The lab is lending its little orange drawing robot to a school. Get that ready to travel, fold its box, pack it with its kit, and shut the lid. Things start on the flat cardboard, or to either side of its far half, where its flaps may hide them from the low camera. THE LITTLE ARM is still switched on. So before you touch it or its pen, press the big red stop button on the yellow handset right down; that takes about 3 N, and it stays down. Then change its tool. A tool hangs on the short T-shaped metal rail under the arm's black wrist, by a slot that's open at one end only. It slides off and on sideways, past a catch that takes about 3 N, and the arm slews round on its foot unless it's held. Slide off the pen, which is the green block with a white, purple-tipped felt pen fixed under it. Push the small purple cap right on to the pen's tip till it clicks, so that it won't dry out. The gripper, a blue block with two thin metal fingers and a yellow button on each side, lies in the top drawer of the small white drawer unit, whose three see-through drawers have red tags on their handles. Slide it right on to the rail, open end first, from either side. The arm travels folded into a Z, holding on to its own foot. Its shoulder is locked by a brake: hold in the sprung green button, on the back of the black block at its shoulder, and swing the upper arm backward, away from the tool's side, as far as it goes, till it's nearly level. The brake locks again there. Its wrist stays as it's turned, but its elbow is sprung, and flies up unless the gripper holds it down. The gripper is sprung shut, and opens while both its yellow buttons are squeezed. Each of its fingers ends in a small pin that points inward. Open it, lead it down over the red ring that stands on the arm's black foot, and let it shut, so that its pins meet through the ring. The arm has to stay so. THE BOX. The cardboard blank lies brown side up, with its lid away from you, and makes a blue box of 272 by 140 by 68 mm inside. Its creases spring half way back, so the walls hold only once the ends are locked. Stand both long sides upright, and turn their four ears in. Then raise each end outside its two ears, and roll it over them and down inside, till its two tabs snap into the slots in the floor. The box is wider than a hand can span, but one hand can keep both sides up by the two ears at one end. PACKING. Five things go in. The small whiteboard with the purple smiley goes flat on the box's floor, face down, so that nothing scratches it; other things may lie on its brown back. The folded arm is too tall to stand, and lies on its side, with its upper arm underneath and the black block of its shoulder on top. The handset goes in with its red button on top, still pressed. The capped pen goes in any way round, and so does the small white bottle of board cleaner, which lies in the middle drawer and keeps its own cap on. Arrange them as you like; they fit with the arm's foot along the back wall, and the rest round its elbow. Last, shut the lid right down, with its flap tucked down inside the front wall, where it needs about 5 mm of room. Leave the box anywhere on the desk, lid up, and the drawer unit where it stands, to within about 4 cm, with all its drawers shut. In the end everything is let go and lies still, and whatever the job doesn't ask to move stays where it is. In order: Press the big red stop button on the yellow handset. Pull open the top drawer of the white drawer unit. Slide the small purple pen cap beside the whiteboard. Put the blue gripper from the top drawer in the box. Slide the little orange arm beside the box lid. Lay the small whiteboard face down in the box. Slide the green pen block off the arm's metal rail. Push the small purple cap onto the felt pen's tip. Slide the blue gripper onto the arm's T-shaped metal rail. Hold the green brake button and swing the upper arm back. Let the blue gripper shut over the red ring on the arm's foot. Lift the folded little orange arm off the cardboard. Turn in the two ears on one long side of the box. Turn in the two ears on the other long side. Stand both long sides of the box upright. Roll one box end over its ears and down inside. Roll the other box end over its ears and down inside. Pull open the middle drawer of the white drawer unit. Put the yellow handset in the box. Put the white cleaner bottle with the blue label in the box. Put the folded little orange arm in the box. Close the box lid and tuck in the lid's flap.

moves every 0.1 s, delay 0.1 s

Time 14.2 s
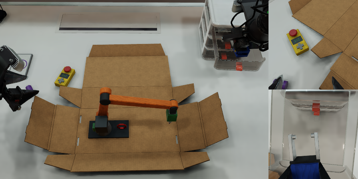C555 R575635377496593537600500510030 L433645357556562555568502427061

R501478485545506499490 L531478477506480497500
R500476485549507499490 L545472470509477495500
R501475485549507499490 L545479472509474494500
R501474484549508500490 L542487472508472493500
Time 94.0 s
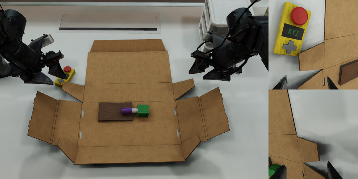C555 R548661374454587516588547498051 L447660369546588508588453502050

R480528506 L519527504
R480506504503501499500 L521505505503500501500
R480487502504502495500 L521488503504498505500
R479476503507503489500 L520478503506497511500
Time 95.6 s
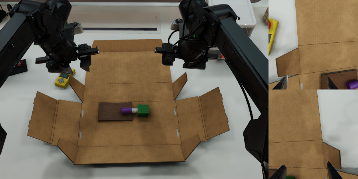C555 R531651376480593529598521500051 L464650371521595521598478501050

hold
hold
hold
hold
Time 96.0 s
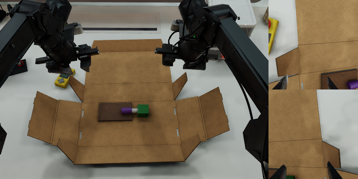C555 R532651376480594528598521500051 L463650371521596521598478501050

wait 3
R501496498500484503514 L513501479504514508510
R501492497499469506514 L526504457508528516510
R502494495501461509508 L539501449512537520506
R504500492502459510500 L541500451514539519500
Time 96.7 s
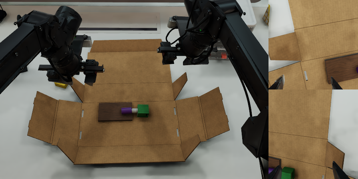C555 R531648376468592523594527523063 L468652359512597520598492479059

R501502492506459513500 L535503453514538520500
R499503489509460515500 L532503454515537521500
R498503491514462518500 L534502453516536520500
R498503493517464520500 L536502452516536520500
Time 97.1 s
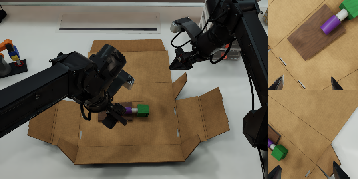C555 R533649374445583509566536566064 L482654337500595532574522436059

R499504495520466521500 L536502453516535519500
R499504495522468523500 L535502453517535519500
R499508494525472524500 L533503455518534518500
R499510494527476525500 L533504458519533518500
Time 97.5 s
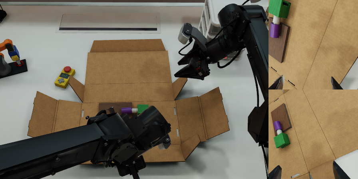C555 R532652372424564499523529593064 L496656316497587550527549417059

R499512498527483522500 L521513486513519510500
R498512500524488519500 L509522512506507504500
R499516500515494511500 L501524525503500501500
R498517501507498506500 L502522521
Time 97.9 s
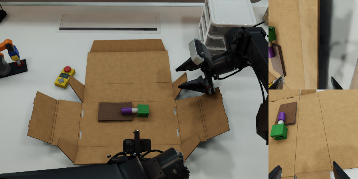C555 R533660371411545498500505600064 L502662311499580560501560420059

R499510501502500503500 L504510515502500499460
R499500501501500503500 L503501510501500499460
R499498499500500503500 L503497505501501499460
R499498499499500503500 L503498503501500499473
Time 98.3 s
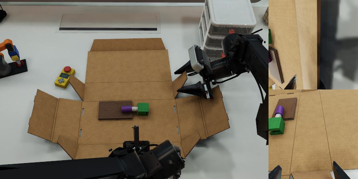C555 R533663372410543499498499600064 L502666316499579561501561421019

R499498498498500503500 L503498503501500499488
R499497498498501503500 L503501499
L503503498
L503503497
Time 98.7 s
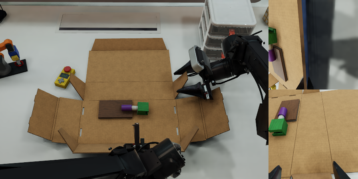C555 R532664371409541498498501600064 L502664317498577563501563423003

R500495501 L503503498
R500496501 L503503498
R500498500 L503503498
L502503498
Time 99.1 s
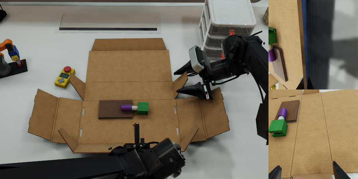C555 R532663371409541499499500600064 L502664317498578563501563422003

L502503498
L502503498
L502502498
L502502498
L501502498
L501503498
L501502498
L501502498
L501502498
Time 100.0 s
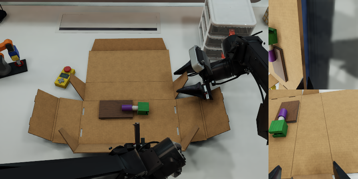C555 R532663371409541499499500600064 L502664318499578563501563422003

L501502498
L501502498
L501502498
L500502499
L500500501490500500498
L501498504481500500498
R500496493 L499498505476501500498
R500492486 L496500504476502501498
R500487482 L496501505476502502498
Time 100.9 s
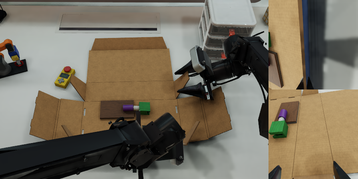C555 R533662370409541500499499600064 L504663320501590544503544410003

R499486481 L496501505476501502498
R499488480498499499484 L495502505477501503498
R499490479498499499484 L495503505477502503498
R499495476498499499486 L494504502486502503498
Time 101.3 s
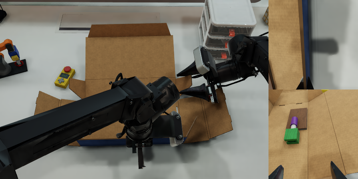C555 R533655363408540500499498600054 L504661323503599514503514401003

R499499475499499499493 L494505499495502503498
R500503475499500499493 L492505499500501505498
R501506476499500498495 L493505498500501505498
R502508480 L492505498500501505498
